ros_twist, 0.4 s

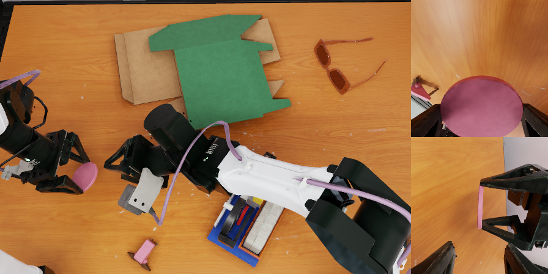R 241 178 118, 1 86 -51, 17 50 85, 44. L 242 263 78, -18 -49 -85, 98 -2 -19, 67. Camera -7 -6 850, 40 2 -92, 0 -100 -2

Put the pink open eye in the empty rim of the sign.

right_twist: {linear: {x: 0.001, y: 0.003, z: -0.002}, angular: {x: -0.01, y: 0.00, z: 0.00}}
right_gripper: {position: 0.045}
left_twist: {linear: {x: 0.000, y: 0.000, z: 0.000}, angular: {x: 0.00, y: 0.00, z: 0.00}}
left_gripper: {position: 0.062}
